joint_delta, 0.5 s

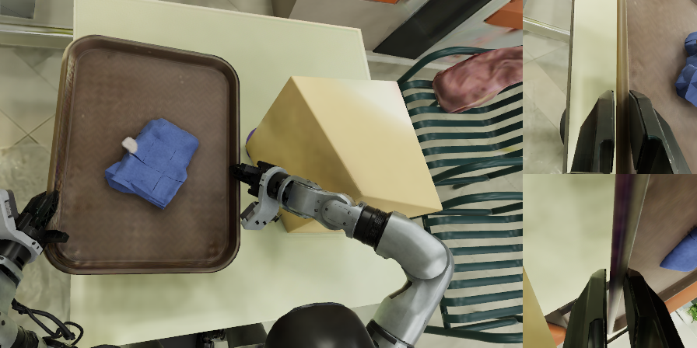R joints -126 -53 117 -6 -9 -3 22, 356 -10 187, 49 43 -76, 0 87 49, 9. L joints -26 49 54 -6 -57 92 -20, 297 299 184, 84 -32 -45, -5 -86 51, 9. Camera 136 212 870, 28 -36 -89, -6 -93 35

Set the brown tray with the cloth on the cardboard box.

R344393452627607311638491 L162660254775362502626491
